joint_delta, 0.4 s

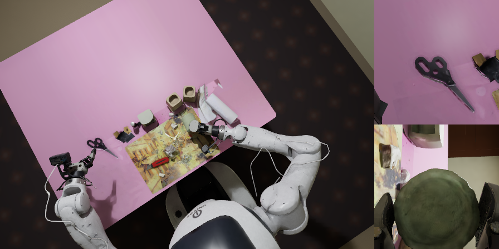R joints -59 -30 17 -90 -123 30 -11, 409 -157 96, 65 75 -14, 17 4 98, 79. L joints 69 -56 -90 -97 48 -11 -51, 565 335 232, 80 -25 -54, -28 -96 3, 120. Camera 316 -76 1202, 11 -7 -99, -53 -85 0

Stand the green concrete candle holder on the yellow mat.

R445455534558346638564459
